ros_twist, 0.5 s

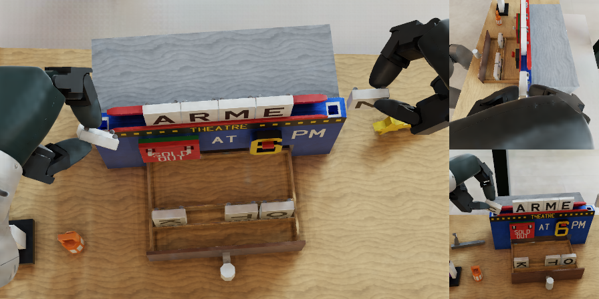R 409 -159 240, -6 73 -68, 100 8 0, 12, tips -25 70 123, -24 89 121, -58 39 54. L 356 122 261, 10 -46 -88, 92 -30 25, 12, tips 12 72 123, 11 85 121, 46 35 50. Camera 144 -8 880, 31 0 -95, 2 -100 0

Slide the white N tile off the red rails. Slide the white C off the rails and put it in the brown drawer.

right_twist: {linear: {x: 0.000, y: 0.000, z: 0.000}, angular: {x: 0.00, y: 0.00, z: 0.00}}
right_gripper: {position: 0.000}
right_thumb: {thumb_x: 0.000, thumb_y: 0.000, thumb_z: 0.000}
right_index: {index_x: 0.000, index_y: 0.000, index_z: 0.000}
right_middle: {middle_x: 0.000, middle_y: 0.000, middle_z: 0.000}
left_twist: {linear: {x: -0.042, y: -0.159, z: -0.040}, angular: {x: 0.92, y: -0.80, z: -0.99}}
left_gripper: {position: 0.000}
left_thumb: {thumb_x: 0.000, thumb_y: 0.000, thumb_z: 0.000}
left_index: {index_x: 0.000, index_y: 0.000, index_z: 0.000}
left_middle: {middle_x: 0.000, middle_y: 0.000, middle_z: 0.000}
